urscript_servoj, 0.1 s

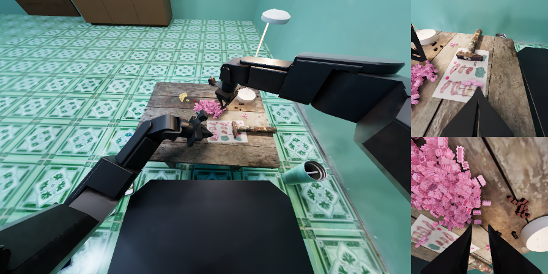R joints -73 17 91 -65 -78 0 81, 642 -77 30, -3 -3 -100, 75 -66 0, 30. L joints 18 -22 -30 98 44 -48 -50, 461 1 38, 12 -86 -50, -99 -15 1, 0. Torso joints 340. Base. Camera 218 24 439, 50 -1 -86, 1 -100 1
servoj([-1.2792, 0.2961, 1.5882, -1.1301, -1.3609, -0.0030, 1.4066]) # right
rq_move(179) # right
servoj([0.3146, -0.3756, -0.5184, 1.7185, 0.7631, -0.8392, -0.8804]) # left
rq_move(255) # left
set_torso([0.340])
set_base([0.000, 0.000, 0.0000])

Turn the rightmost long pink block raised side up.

servoj([-1.2881, 0.2961, 1.6200, -1.1380, -1.4167, -0.0418, 1.3684]) # right
rq_move(176) # right
set_base([0.000, 0.000, 0.0002])
